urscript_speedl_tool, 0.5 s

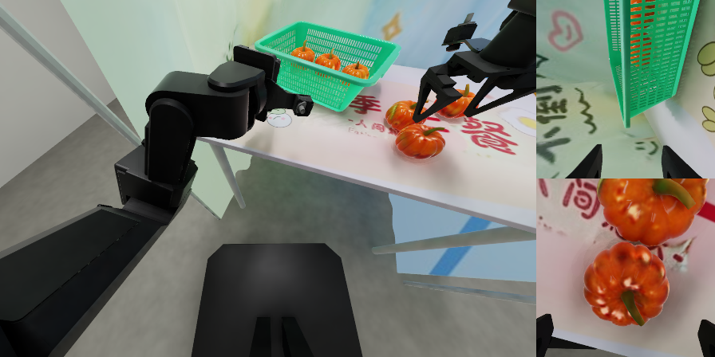R 345 191 256, 7 100 -1, 99 -7 8, 99. L 3 162 339, 35 19 92, -15 98 -15, 39. Base. Camera 288, 0 87 50, 100 0 0

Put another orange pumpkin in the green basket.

speedl(in_tool([-0.001, -0.002, 0.100, -0.02, -0.04, -0.01]), a=5) # right
rq_move(1) # right
speedl(in_tool([-0.001, 0.000, 0.000, 0.00, 0.00, 0.00]), a=5) # left
rq_move(152) # left
set_base([0.000, 0.000, 0.000])
